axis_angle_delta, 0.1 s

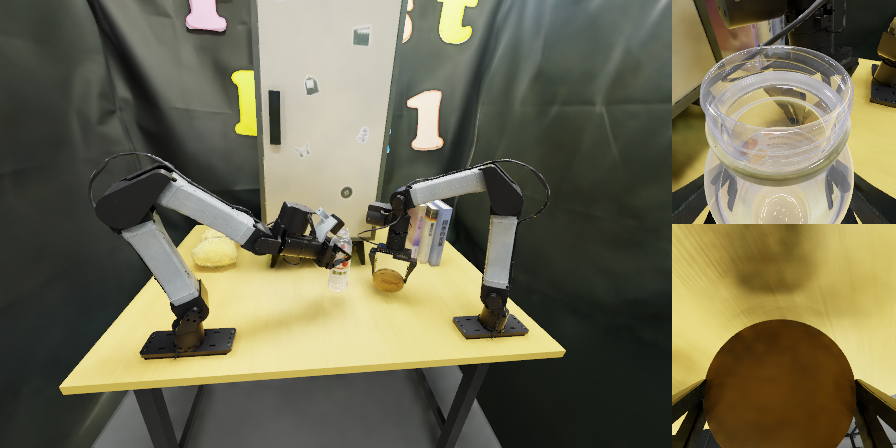R 148 -136 91, -23 12 -97, -43 -90 -1, 95. L 138 25 182, 38 -85 -36, -91 -40 0, 60. Camera -511 150 557, 90 -15 -40, -13 -99 7

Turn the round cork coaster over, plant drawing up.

right position: -1.5 0.1 0.8; rotation: 0.42 0.89 -0.18 14.8; gripper: 9.1
left position: 0.0 0.0 0.0; rotation: 0.22 0.33 0.92 0.1; gripper: 5.6
